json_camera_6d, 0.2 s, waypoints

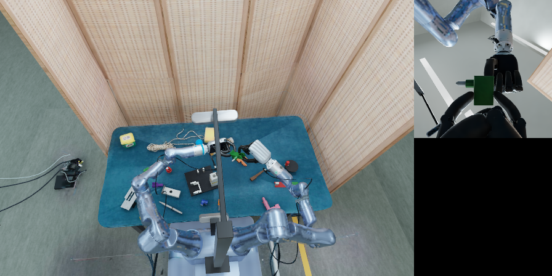R 160 80 1149, -90 35 28, -43 -84 -32, 15, tips -28 100 106, -50 112 131, -52 87 95, -55 85 65, -70 83 53. L 125 77 1181, 65 24 -72, 71 -53 46, 28, tips 21 100 115, 44 119 138, 38 76 82, 48 74 63, 62 70 51. Camera 1406, -1 -54 -84
{"right": {"position": [0.160, 0.080, 1.149], "rotation": [-0.121, 0.408, -0.905, -0.429, -0.844, -0.323], "gripper": 0.015, "thumb": [-0.028, 0.100, 0.106], "index": [-0.050, 0.112, 0.131], "middle": [-0.052, 0.087, 0.095], "ring": [-0.055, 0.085, 0.065], "little": [-0.070, 0.083, 0.053]}, "left": {"position": [0.125, 0.077, 1.181], "rotation": [0.270, 0.812, 0.517, 0.711, -0.530, 0.462], "gripper": 0.028, "thumb": [0.021, 0.100, 0.115], "index": [0.044, 0.119, 0.138], "middle": [0.038, 0.076, 0.082], "ring": [0.048, 0.074, 0.063], "little": [0.062, 0.070, 0.051]}}

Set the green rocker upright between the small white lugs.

{"right": {"position": [0.160, 0.080, 1.149], "rotation": [-0.121, 0.407, -0.906, -0.429, -0.844, -0.322], "gripper": 0.000, "thumb": [-0.028, 0.100, 0.107], "index": [-0.050, 0.112, 0.131], "middle": [-0.052, 0.087, 0.095], "ring": [-0.055, 0.085, 0.065], "little": [-0.070, 0.083, 0.053]}, "left": {"position": [0.125, 0.077, 1.181], "rotation": [0.270, 0.812, 0.517, 0.711, -0.530, 0.461], "gripper": 0.000, "thumb": [0.021, 0.100, 0.115], "index": [0.044, 0.118, 0.138], "middle": [0.038, 0.076, 0.082], "ring": [0.048, 0.074, 0.063], "little": [0.062, 0.070, 0.051]}}
